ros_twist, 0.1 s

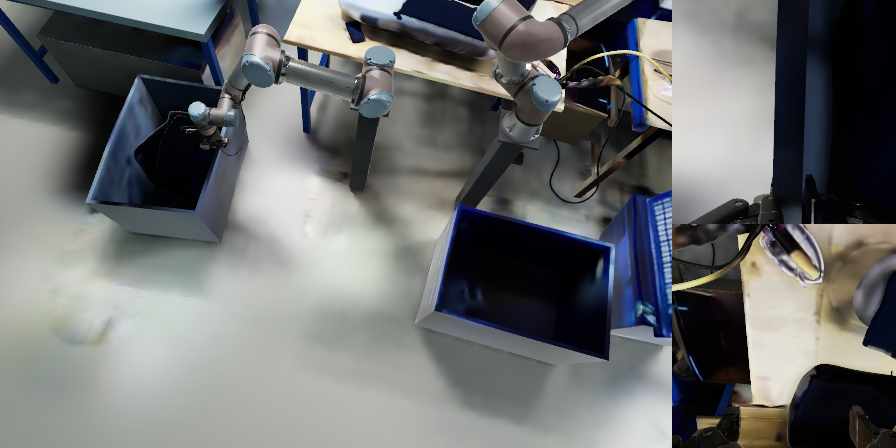R 373 -369 1140, 47 0 -88, 2 100 1, 87. L -210 983 399, 9 -4 -99, -9 99 -4, 20. Camera -1162 218 2044, 39 7 -92, 24 -97 3

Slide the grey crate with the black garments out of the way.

right_twist: {linear: {x: 0.000, y: 0.000, z: 0.000}, angular: {x: 0.00, y: 0.00, z: 0.00}}
right_gripper: {position: 0.088}
left_twist: {linear: {x: -0.004, y: 0.018, z: 0.004}, angular: {x: 0.00, y: 0.00, z: 0.00}}
left_gripper: {position: 0.000}
